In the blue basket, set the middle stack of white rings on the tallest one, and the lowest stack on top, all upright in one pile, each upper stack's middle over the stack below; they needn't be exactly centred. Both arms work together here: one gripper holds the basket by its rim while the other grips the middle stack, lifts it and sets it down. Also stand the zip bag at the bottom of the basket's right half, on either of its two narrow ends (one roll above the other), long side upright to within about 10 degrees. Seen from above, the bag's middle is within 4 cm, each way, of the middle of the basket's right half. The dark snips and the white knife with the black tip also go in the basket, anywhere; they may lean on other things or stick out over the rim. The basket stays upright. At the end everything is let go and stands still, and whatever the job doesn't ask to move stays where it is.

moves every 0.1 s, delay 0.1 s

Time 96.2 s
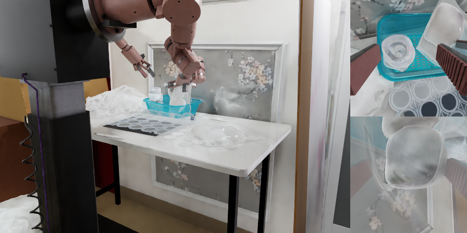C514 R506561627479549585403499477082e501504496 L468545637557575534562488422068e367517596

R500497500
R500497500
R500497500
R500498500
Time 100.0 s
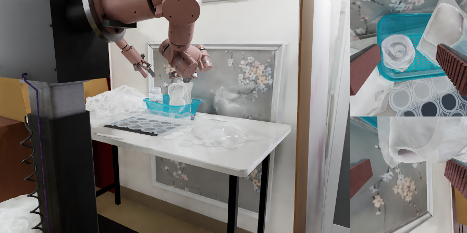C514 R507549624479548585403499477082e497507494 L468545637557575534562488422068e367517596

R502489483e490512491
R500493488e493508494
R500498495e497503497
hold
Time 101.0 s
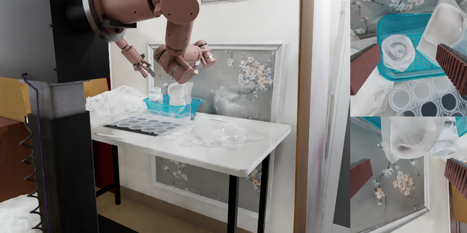C514 R507544617479549585403501475082e493513490 L468545637557575534562488422068e367517596

R508488504504492481500e511503499
R509485504506489475500e514504499
R510484504506488471500e518505498
R509485503506486467500e521506497
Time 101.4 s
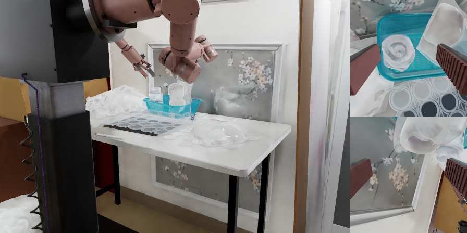C514 R510539619483549586412532464082e498514489 L468545637557575534562488422068e367517596

R507486502506483463500e524505496
R505490500505482460500e527505496
R504495498504481458500e529505494
R503502495503479457500e531504493
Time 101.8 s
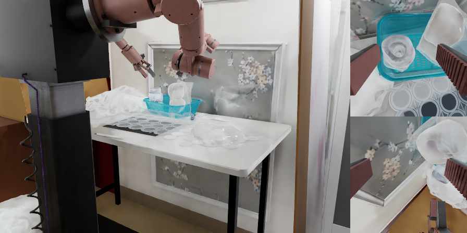C514 R512535619488549586455575451082e508517488 L468545637557575534562488422068e367517596

R503509492502478456500e532503492
R504516489500478457500e532502490
R505522486498477458500e533500490
R507528482497477459500e533499488
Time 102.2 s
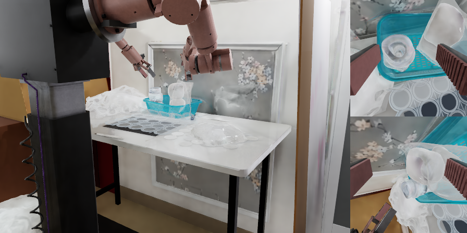C514 R513540615493554584527582450082e521518484 L468545637557575534562488422068e367517596

R510533479496478461500e532499487
R513537477495479463500e531498486
R515538475494480466500e529496487
R517537474493481470500e526496487
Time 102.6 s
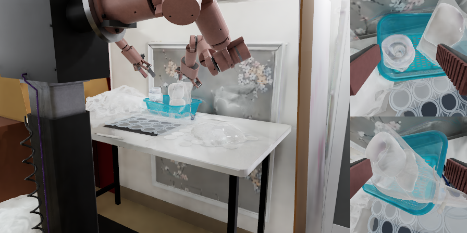C514 R516554606498562579580548464082e534517479 L468545637557575534562488422068e367517596

R518534475493483474500e523495488
R517530476494486479500e520495489
R516525479495489483500e516496491
R513519485496492488500e511497493
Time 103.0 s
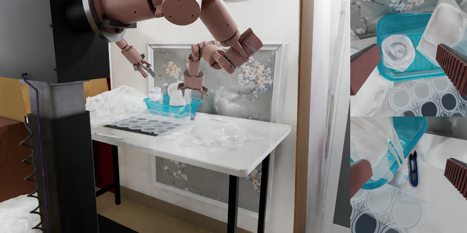C514 R523568596503568573598513483082e543516474 L468545637557575534562488422068e367517596

R508510491497495493500e506497497
R504503496499498497500e503498499
hold
hold
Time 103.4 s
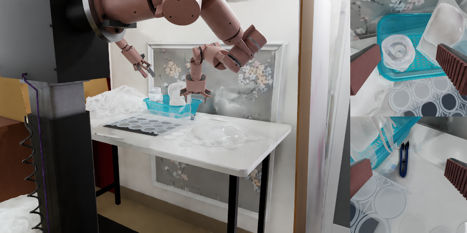C514 R526571593505570571599504489082e546515473 L468545637557575534562488422068e367517596

hold
hold
R500500500500500500462
R500500500500500500462
R500500500500500500471
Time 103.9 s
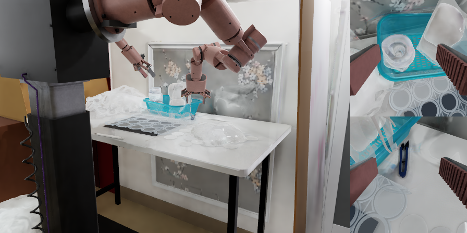C514 R526571593505570571599504490063e546515472 L468545637557575534562488422068e367517596

R500500500500500500491
hold
hold
hold
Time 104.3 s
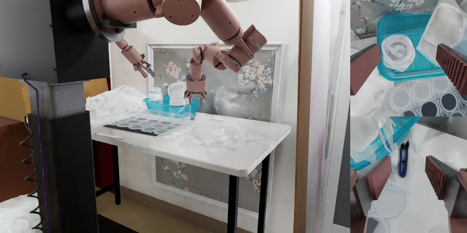C514 R526571593505570571599504490043e545515473 L468545637557575534562488422068e367517596

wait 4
R499504503e497501502
R497513511501499501500e490503505
R494523517e483506508
R494531518502499501500e478507510
R493533516e477507509
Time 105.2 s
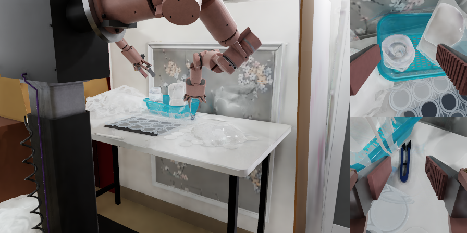C514 R525578598504568573600504491043e541516475 L468545637557575534562488422068e367517596

R496531510501499500500e479506508
R496520505e486504505
R498509501e494501503
R499502500
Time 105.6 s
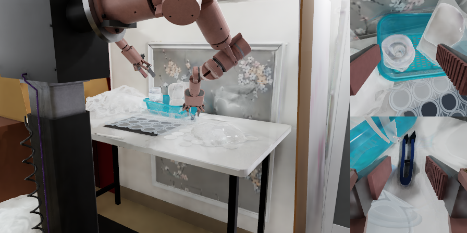C514 R523588602503567574600504492043e535518477 L468545637557575534562488422068e367517596

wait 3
R500501500
R500502500
R500502500
R499502500
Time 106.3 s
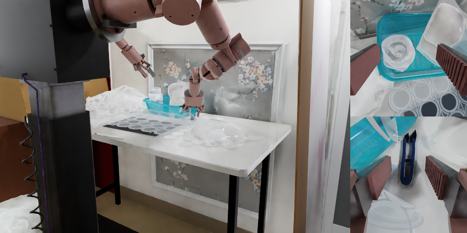C514 R523588602503567574600505492043e534519477 L468545637557575534562488422068e367517596

R500503500
R500503500
R499503500
R499502500
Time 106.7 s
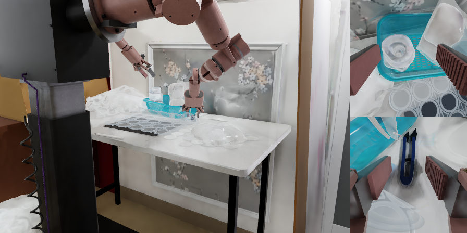C514 R523589602503567574600504492043e534519478 L468545637557575534562488422068e367517596

R500502500
R500503500
R499503500
R500503500
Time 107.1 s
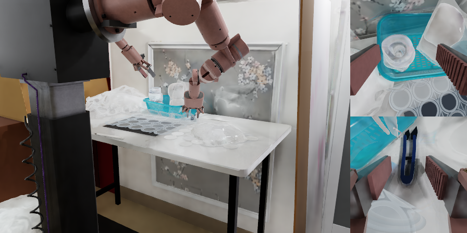C514 R523590602503567574600504492043e533519478 L468545637557575534562488422068e367517596

R500503500
R500502500
R500502500
R499503500
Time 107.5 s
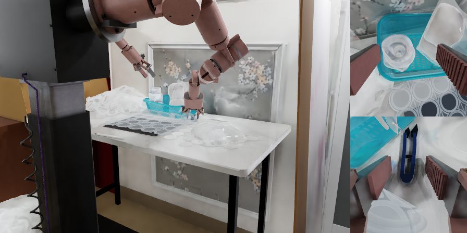C514 R523591602503567574600504493043e533519478 L468545637557575534562488422068e367517596

R499503500
R500500500
R500500500
hold
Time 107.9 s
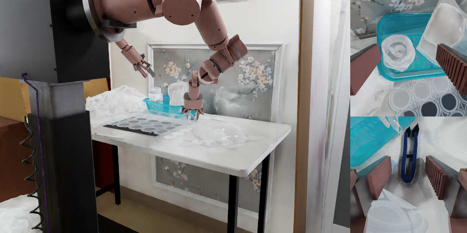C514 R522592602503567574600504493043e532519478 L468545637557575534562488422068e367517596

hold
R500499500500500500460
R500498500500500499460
R500499500500500499469
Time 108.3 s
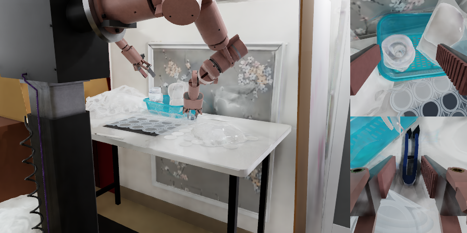C514 R522591603502567574600505493025e532519478 L468545637557575534562488422068e367517596

R500499500500500500484
R500499500500500500484
R500500500500500500484
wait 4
R501497500e501500500
R503490499500501501490e506500497
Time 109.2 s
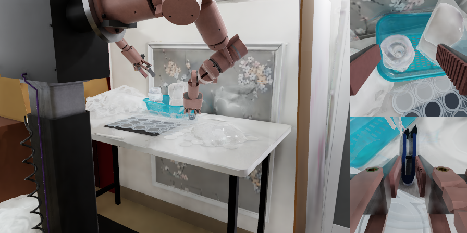C514 R522591603503567574600504493018e532519478 L468545637557575534562488422068e367517596

R506480497500501502490e512499494
R509470495500500502490e517499491
R513464492500500502490e521498489
R514459489e523498487
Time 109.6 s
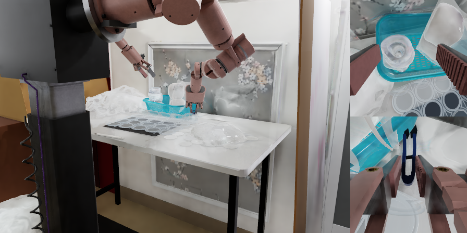C514 R525582600501568574600506492018e538519475 L468545637557575534562488422068e367517596

R515458484e524497486
R514459481e523496485
R513462480501500498490e521496486
R512469480501500497490e518496487
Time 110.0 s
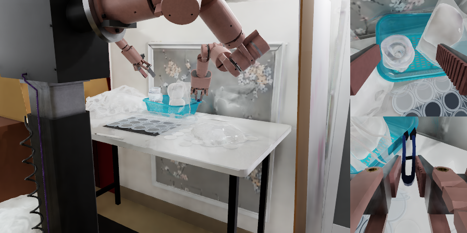C514 R529566594501568574599507492018e546517470 L468545637557575534562488422068e367517596

R508477483500499497490e513497490
R506487489e508498494
R502495496e503499498
hold
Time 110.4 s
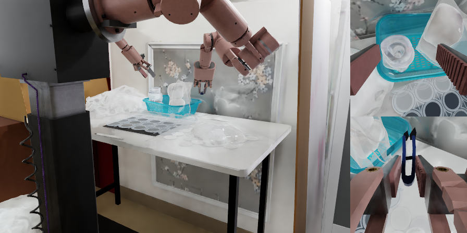C514 R533557587503567574600504493018e552516466 L468545637557575534562488422068e367517596

hold
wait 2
R502499502500502502490e498500502
R505496507500508508490e495500507
R508492513499514515490e490498513
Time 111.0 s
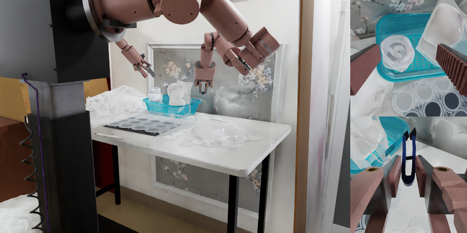C514 R534556587503567574600504492018e552516466 L468545637557575534562488422068e367517596

R508490517498519522490e485497519
R506490519498524528490e481495522
R499492518496526534490e478493525
R489495515494527538490e475491526
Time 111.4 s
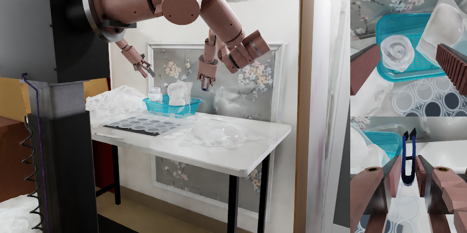C514 R537553594500571570582540459018e545514474 L468545637557575534562488422068e367517596

R476497513492527541490e473489527
R465499509489524541490e472487526
R454498505487521541490e473486524
R446497503487518539490e475486520
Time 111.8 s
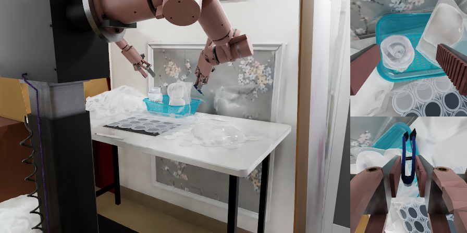C514 R529552598485576564533565431018e535511484 L468545637557575534562488422068e367517596

R445496500487515534490e477488516
R449494498488511528490e481489513
R459493497490507521490e485490510
R475496498494503512490e491493506
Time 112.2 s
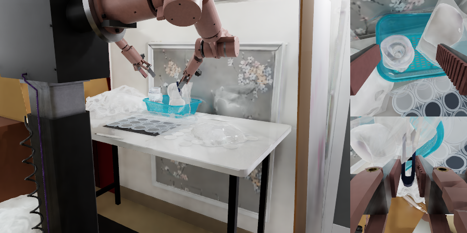C514 R505551598458573554481551416018e525505491 L468545637557575534562488422068e367517596

R490498500498501504490e497497502
R498500500
hold
hold
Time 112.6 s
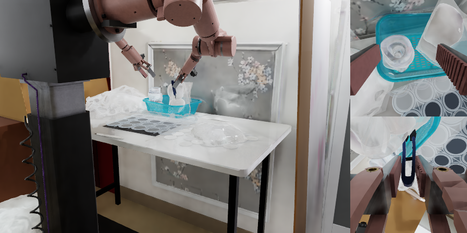C514 R500550598454572552476547415018e523504493 L468545637557575534562488422068e367517596

hold
R501505501e500500500
R503520505e499498501
R504537508501500501490e498497502
R501546504e498497503
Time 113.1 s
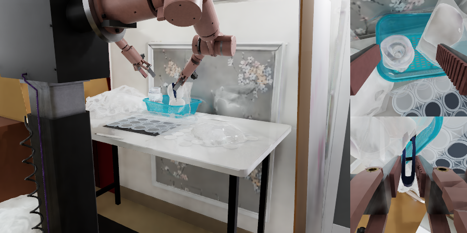C514 R501553599454571553475547415018e523503493 L468545637557575534562488422068e367517596

R497544499499500500490e498496503
R496531498e498495503
R497513498e499496502
hold
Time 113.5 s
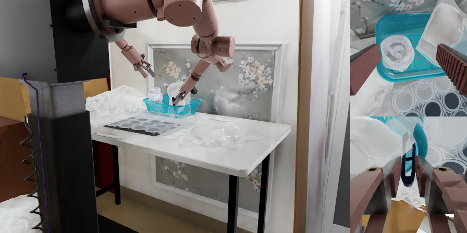C514 R501571600454572553476547415018e523503493 L468545637557575534562488422068e367517596

hold
hold
hold
R501500500500500500524e501495502
R500500500500500500524e501495502
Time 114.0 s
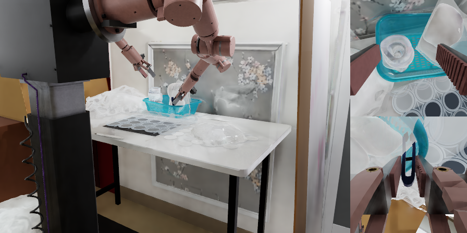C514 R500571600454571553476547415019e523503493 L468545637557575534562488422068e367517596

R501500500500500500520
R500500500500500500505
hold
hold
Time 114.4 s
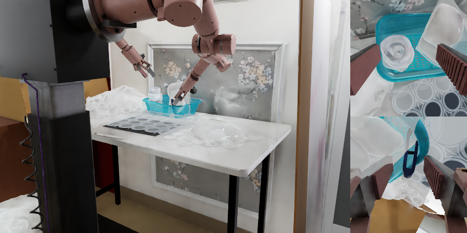C514 R500570600454571553476547415039e523502493 L468545637557575534562488422068e367517596

hold
hold
hold
hold
